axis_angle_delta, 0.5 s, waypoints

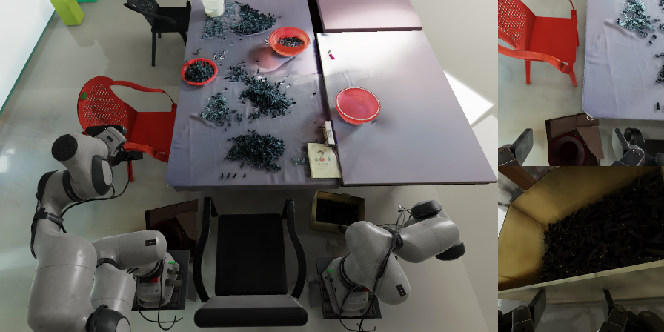R 310 -542 125, 63 41 -66, -10 -80 -59, 66. L 339 472 864, 44 1 -90, 8 -100 3, 89. Camera -169 -19 1756, 48 3 -88, 4 -100 -1

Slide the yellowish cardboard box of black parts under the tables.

right position: 2.4 0.1 -0.8; rotation: 0.60 -0.75 0.29 1.0; gripper: 6.6
